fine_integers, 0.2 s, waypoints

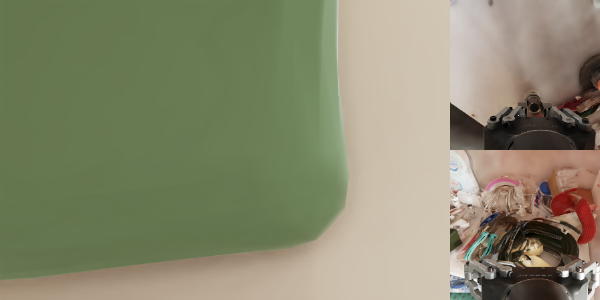R 295 -342 179, 77 19 -61, 25 -97 2, 104. L 429 152 59, -5 -23 -97, 69 -71 13, 23. Camera 428 245 1142, -1 -24 -97, -100 4 0
29460,-34158,17867,-27090,-3549,-13424,10360,42931,15241,5903,27302,10825,-2016,2279

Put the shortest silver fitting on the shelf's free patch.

29461,-34158,17867,-27090,-3550,-13424,10360,42964,16003,4928,27614,10882,-2301,0
